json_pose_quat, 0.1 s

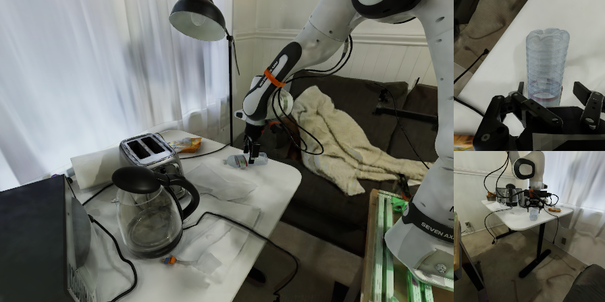R 564 -173 40, 8 10 -99, -66 75 3, 86. Camera 223 560 552, 45 -73 -51, -85 -52 0
{"arm": {"position": [0.564, -0.173, 0.040], "rotation": [0.055, -0.352, 0.934, 0.035], "gripper": 0.086}}

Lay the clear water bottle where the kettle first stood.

{"arm": {"position": [0.569, -0.175, 0.030], "rotation": [0.063, -0.358, 0.931, 0.026]}}
